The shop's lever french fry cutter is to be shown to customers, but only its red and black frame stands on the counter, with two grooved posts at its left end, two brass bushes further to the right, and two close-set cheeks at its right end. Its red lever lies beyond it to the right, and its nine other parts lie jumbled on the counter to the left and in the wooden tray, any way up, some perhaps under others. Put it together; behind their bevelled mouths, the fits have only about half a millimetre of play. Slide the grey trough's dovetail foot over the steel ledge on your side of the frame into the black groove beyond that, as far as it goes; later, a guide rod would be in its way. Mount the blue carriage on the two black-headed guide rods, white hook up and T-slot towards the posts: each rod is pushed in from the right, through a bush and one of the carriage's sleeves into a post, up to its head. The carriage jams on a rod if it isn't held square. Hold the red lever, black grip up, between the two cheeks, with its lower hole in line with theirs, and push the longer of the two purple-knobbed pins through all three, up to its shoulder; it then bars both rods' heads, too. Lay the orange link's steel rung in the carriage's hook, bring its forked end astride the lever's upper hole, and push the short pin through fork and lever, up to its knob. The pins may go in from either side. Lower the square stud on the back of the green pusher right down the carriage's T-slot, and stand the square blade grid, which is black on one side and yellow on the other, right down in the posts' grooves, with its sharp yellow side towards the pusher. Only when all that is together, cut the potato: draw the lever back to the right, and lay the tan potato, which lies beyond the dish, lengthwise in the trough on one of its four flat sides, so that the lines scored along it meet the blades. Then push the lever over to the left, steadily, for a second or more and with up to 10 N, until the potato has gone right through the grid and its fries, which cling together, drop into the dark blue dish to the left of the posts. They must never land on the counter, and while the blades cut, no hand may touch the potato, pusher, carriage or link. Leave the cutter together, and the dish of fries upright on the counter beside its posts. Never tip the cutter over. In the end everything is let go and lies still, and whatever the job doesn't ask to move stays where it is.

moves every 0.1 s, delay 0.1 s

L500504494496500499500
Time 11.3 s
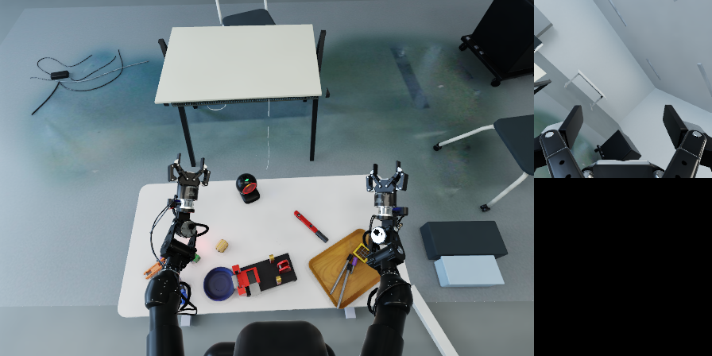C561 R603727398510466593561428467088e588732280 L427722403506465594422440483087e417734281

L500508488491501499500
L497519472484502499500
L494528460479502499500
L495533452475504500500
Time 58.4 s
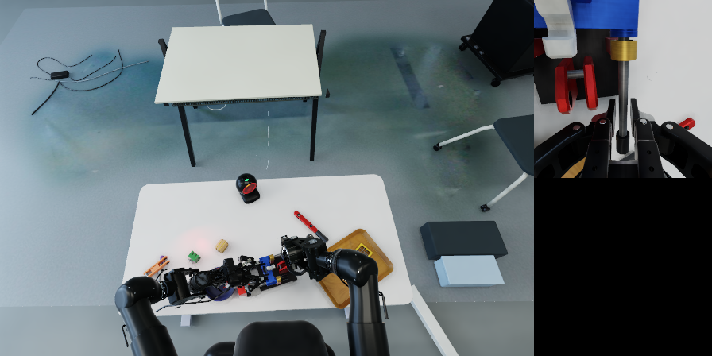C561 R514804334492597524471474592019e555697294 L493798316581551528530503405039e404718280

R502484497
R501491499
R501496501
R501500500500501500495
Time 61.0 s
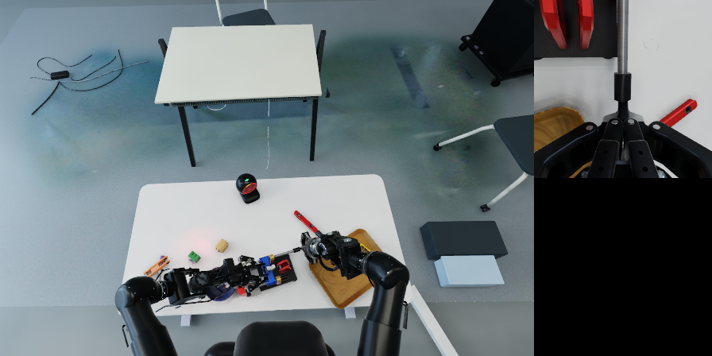C561 R528806339473593526472466590000e574699292 L493798316582551528530503405039e404718280

R478499494
R478499493
R478499493
R478499494
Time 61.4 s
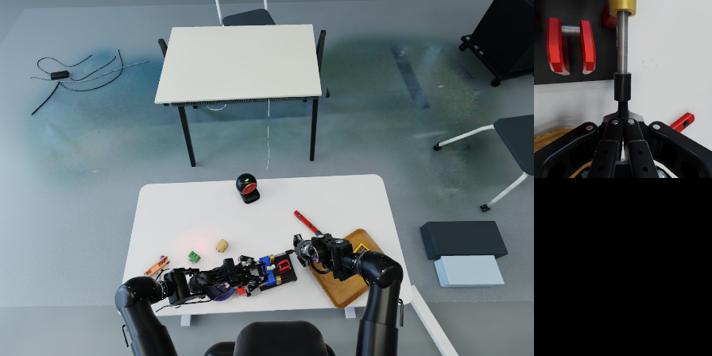C561 R520806337473593526472466590000e570699293 L493798316582551528530503405039e404718280

R478499494
R479499494
R480499494
R488499496
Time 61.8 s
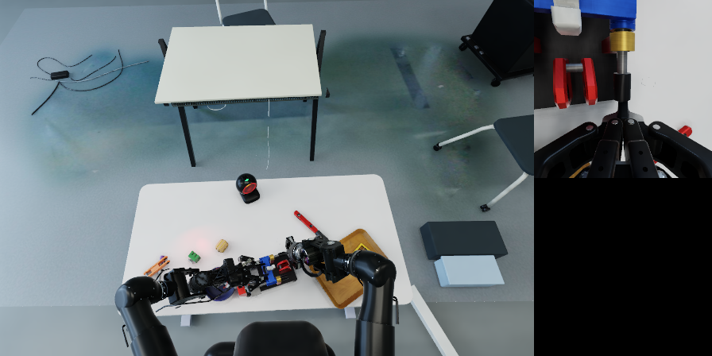C561 R513805334473593526472466590000e567699294 L493798316582551528530503405039e404718280

R494499498
hold
hold
R492500498
R486500496
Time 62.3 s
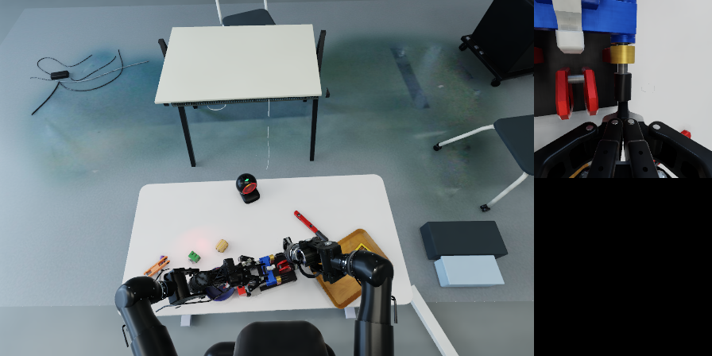C561 R512805334474593527472466590000e565700294 L493798316581551528530503405039e404718280

R488500496
R492499497
R496499498
R496499498
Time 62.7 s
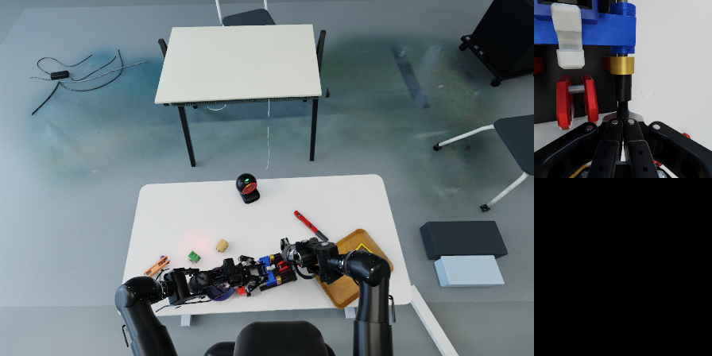C561 R510805333474593527472466590000e565699294 L493798316581551528531503405039e404718280

R496500498
R496500499
R496500499
R496500498
R496499498
R496499498
R496500498
R496500498
R496499498
R503494498 L498500499
R510489498 L497500499
R520473496499504504500 L497500499500500500514
R529460495499509505500 L498500499500500500513
R548464502496524512514 L490498497499500501509
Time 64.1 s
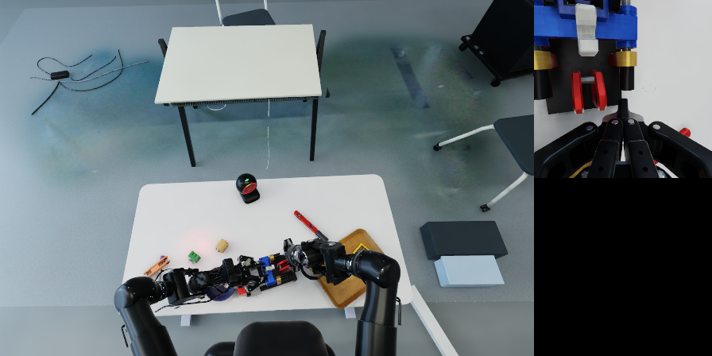C561 R515796330470592525477467592000e574695291 L493797315582550528530503405050e403717279

R564475509493536518513 L482493495
R577496514491542520528 L469487493500499502500
R577510517491541521520 L461482491500497503500
R576523520492539519523 L452475506502489505500
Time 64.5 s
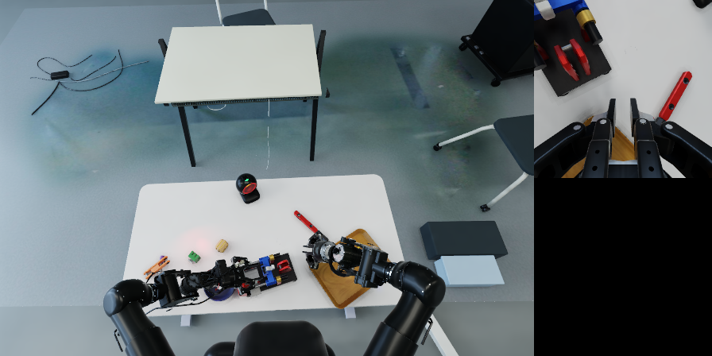C561 R538791336459585533534481592029e594694281 L484791312582550528531503405051e396711274

R574530521494536517513 L448470520504482507500
R557539521495528514507e512540491 L452470538506479508500
R545547522495521511500e499547501 L459473548508480508500
R520543516496511506500 L467474556509482507500
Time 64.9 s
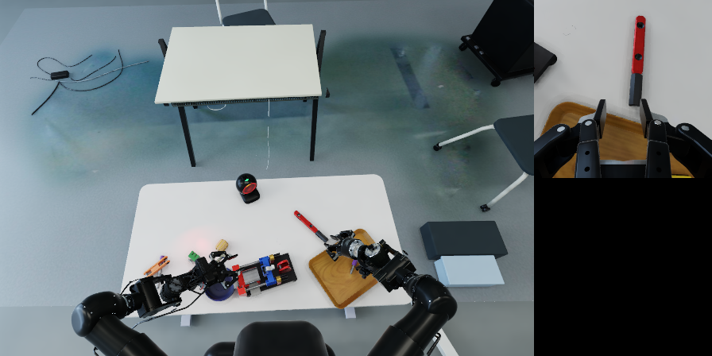C561 R560803348456578545571499571041e601706277 L466779325566554552554514417051e389700266

R503536509497504502500 L471476558508483507500
R494518504 L473478560508483507500
R499508499 L476479560507485507500
R502502499 L479482555506487506500
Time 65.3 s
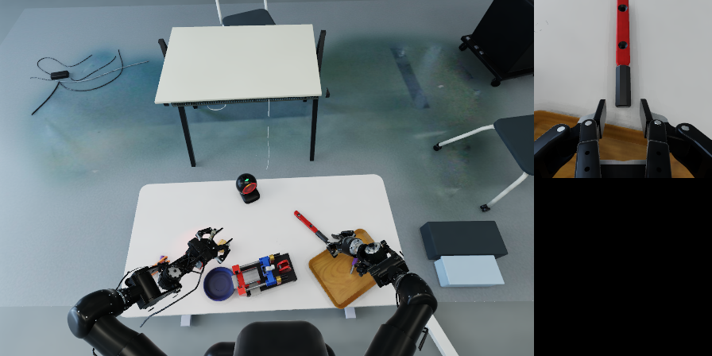C561 R560811350456578545573502569041e597715279 L454770349546553572570528435051e390697268

R503502499 L481483552506487506500
R503502499 L487490536503490505500
R502502498 L493494523501493504500
R502502499 L496499510499497503500
